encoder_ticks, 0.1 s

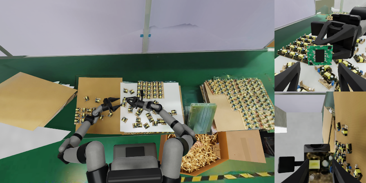R joints -18 35 -43 -90 113 31 -19, 462 44 113, 39 92 -5, -3 -4 -100, 29. L joints -10 51 -36 -90 44 -32 -52, 445 101 117, 31 -95 1, -95 -31 -1, 51. Camera 63 -5 1163, 40 -3 -91, -4 -100 1
1847,2444,1556,1020,3337,2397,1835,29,1936,2628,1633,1026,2546,1687,1456,51

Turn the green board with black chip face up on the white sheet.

1806,2442,1557,1039,3289,2396,1865,0,1945,2651,1639,1026,2562,1675,1440,52
